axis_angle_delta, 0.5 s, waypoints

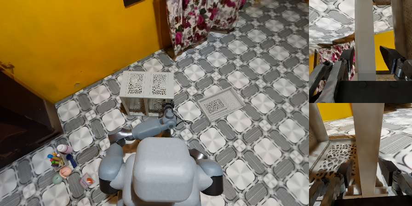R 568 -73 64, 96 -3 -29, -3 -100 0, 48. L 567 -69 339, 84 -3 -54, 3 100 0, 48. Camera 7 14 1444, 43 2 -90, 2 -100 -2

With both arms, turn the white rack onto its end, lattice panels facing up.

right position: -1.0 0.1 0.3; rotation: 0.01 1.00 0.00 1.4; gripper: 6.6
left position: -0.9 0.0 0.3; rotation: -0.05 -0.04 -1.00 1.4; gripper: 6.6
